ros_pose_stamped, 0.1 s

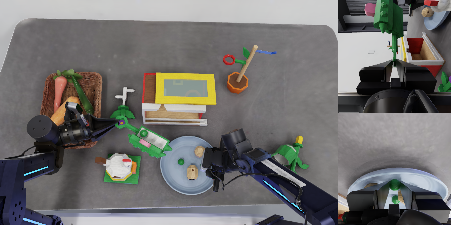R 215 -139 18, 11 48 -87, -97 23 1, 20. L 302 140 173, 28 -96 -1, 0 1 -100, 6. Camera 11 10 865, 43 -3 -90, 0 -100 4
right_pose: {position: {x: 0.2151, y: -0.1387, z: 0.0176}, orientation: {x: -0.601, y: 0.758, z: 0.161, w: 0.198}}
right_gripper: {position: 0.0203}
left_pose: {position: {x: 0.3015, y: 0.1404, z: 0.1725}, orientation: {x: -0.099, y: 0.702, z: -0.698, w: 0.102}}
left_gripper: {position: 0.0059}

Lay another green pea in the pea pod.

right_pose: {position: {x: 0.2110, y: -0.1391, z: 0.0323}, orientation: {x: -0.604, y: 0.756, z: 0.162, w: 0.196}}
right_gripper: {position: 0.0148}
left_pose: {position: {x: 0.3017, y: 0.1402, z: 0.1726}, orientation: {x: -0.099, y: 0.702, z: -0.698, w: 0.102}}
left_gripper: {position: 0.0000}
